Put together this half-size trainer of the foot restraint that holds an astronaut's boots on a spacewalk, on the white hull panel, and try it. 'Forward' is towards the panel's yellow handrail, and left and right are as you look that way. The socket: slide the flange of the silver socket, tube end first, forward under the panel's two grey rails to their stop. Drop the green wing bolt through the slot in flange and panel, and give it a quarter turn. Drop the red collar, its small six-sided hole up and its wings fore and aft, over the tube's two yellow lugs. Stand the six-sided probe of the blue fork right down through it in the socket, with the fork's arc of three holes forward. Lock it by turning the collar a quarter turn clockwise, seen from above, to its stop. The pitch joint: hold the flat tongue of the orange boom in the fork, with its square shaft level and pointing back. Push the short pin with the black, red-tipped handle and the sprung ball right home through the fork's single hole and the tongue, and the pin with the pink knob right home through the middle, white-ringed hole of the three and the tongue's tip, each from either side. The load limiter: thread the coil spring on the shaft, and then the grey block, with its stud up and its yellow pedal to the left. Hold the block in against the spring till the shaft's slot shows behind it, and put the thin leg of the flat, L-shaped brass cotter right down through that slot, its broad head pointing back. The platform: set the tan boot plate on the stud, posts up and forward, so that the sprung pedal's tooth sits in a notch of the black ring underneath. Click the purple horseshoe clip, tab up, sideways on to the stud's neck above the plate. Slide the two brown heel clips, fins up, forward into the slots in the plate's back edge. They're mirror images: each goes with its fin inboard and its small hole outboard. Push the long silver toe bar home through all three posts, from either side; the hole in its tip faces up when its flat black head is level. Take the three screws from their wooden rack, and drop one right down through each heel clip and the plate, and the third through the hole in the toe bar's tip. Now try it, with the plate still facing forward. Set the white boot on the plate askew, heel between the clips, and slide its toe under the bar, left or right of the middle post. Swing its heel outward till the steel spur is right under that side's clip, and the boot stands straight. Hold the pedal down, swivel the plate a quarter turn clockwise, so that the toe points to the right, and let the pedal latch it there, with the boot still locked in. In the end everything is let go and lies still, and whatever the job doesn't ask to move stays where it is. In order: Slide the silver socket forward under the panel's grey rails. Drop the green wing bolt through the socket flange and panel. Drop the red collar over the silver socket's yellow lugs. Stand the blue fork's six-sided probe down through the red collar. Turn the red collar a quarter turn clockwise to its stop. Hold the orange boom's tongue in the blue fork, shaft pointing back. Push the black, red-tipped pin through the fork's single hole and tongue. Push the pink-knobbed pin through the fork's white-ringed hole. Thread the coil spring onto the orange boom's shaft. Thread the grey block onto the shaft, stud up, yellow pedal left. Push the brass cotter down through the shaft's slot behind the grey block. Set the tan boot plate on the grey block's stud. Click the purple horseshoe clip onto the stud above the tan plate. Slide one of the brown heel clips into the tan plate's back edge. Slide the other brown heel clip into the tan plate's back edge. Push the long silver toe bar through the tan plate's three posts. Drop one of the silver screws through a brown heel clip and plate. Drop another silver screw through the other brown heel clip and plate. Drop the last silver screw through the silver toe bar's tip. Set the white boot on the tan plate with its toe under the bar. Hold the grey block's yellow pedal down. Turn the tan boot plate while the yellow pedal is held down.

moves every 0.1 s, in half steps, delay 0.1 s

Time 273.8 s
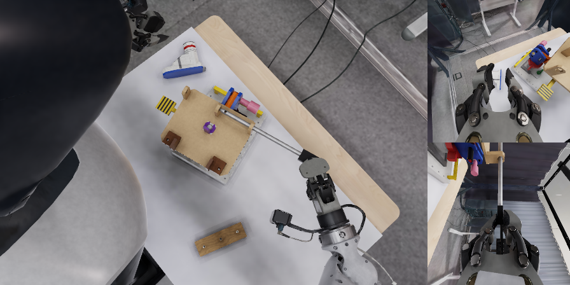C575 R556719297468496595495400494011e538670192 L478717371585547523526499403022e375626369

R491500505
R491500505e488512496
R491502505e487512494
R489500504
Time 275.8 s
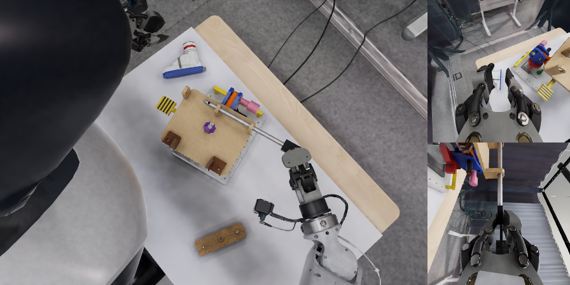C575 R547719303468496595495400494011e534673190 L478717371585547523526499403022e375626369

R487502507e487512497
R485500506
R485500506
R488500506
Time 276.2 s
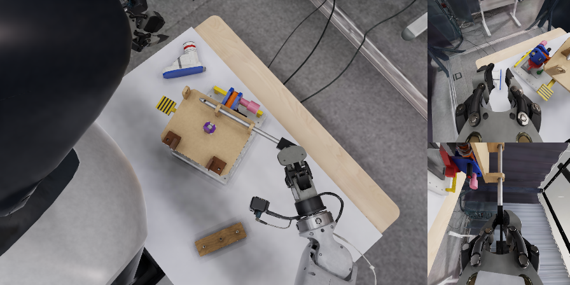C575 R545719304468496595495400494011e532675190 L478717371585547523526499403022e375626369

R488500506
R487502507
R487502507
R487502507
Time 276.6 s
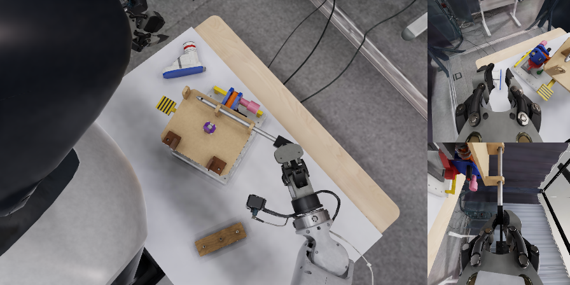C575 R543719305468496595495400494011e532675190 L478717371585547523526499403022e375626369

R487502507
R484502507
R484502507
R485500506
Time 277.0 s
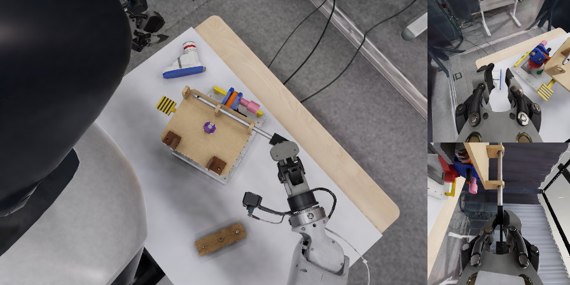C575 R541719307468496595495400494011e531676190 L478717371585547523526499403022e375626369

R487500507e488510498
R491502505e488510498
R492500504
R490500502
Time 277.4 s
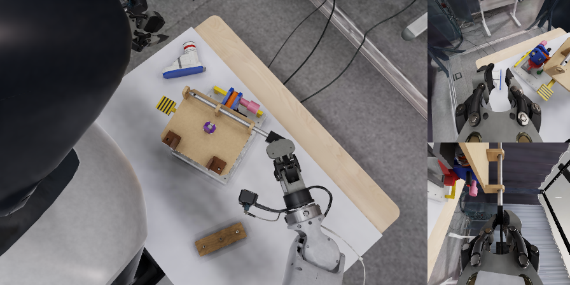C575 R539720308468496595495400494011e530677190 L478717371585547523526499403022e375626369

R489500504
R488502506
R488502506
R488502506
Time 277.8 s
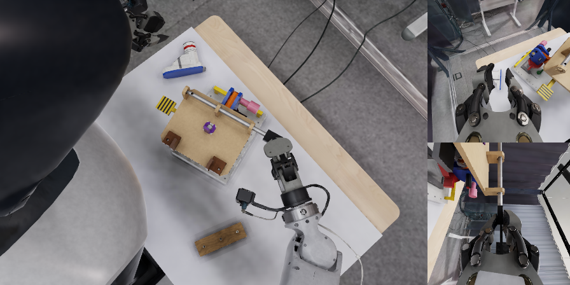C575 R537719309468496595495400494011e530677190 L478717371585547523526499403022e375626369

R488502506
R488500506
R487500507
R487502507
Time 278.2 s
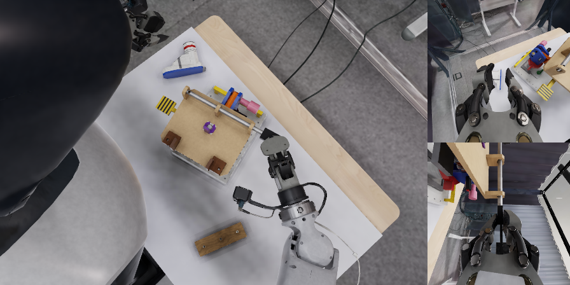C575 R536719310468496595495400494011e529678190 L478717371585547523526499403022e375626369

R485502506
R485502506
R485502506
R487502507
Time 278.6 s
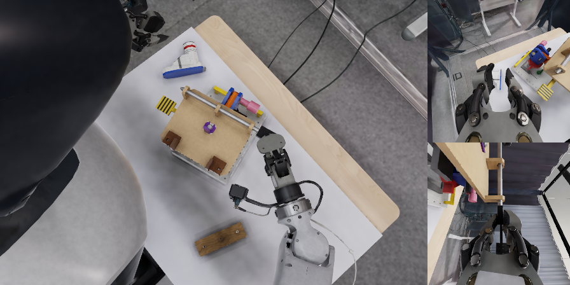C575 R534720311468496595495400494011e529678190 L478717371585547523526499403022e375626369

R487502507
R489500504
R489500504
R489502504
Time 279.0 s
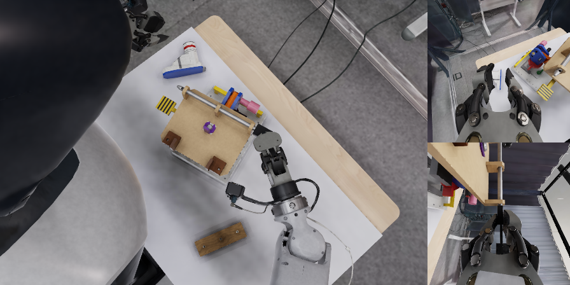C575 R532720312468496595495400494011e528679190 L478717371585547523526499403022e375626369

R489502504
R488502506
R488502506
R488500506
